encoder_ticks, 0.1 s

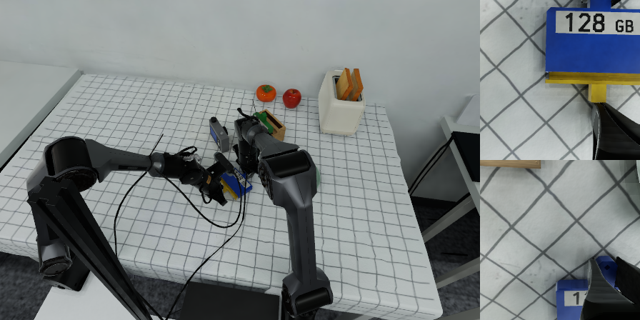R joints 26 123 -89 -2 60 74, 379 -119 18, 2 -3 -100, -70 -72 1, 20. L joints -51 114 -68 7 26 -13, 287 -37 16, 28 -25 -93, -69 -72 -1, 0. Camera -158 -172 766, 61 9 -78, 16 -99 1
2340,3445,1030,2020,2732,2885,20,1472,3340,1269,2129,2349,1895,0

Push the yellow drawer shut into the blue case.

2340,3445,1030,2020,2732,2885,0,1478,3357,1233,2120,2362,1902,0
